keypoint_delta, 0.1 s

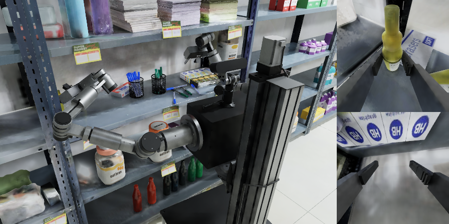R 144 539 1631, -28 69 66, -92 0 -39, 64. L -530 577 1130, -76 59 28, 34 0 94, 32. Base. Camera 638, 0 49 87, 100 0 0

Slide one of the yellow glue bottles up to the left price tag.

R500500500504501502496501498 L500491500497501492502501505
